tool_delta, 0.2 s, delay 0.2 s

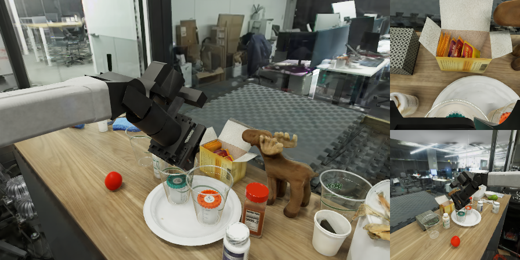R -35 335 480, 45 74 50, 75 0 -66, 55. Camera 426, 0 45 89, 100 0 0

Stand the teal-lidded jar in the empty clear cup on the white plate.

R523495437500505500501
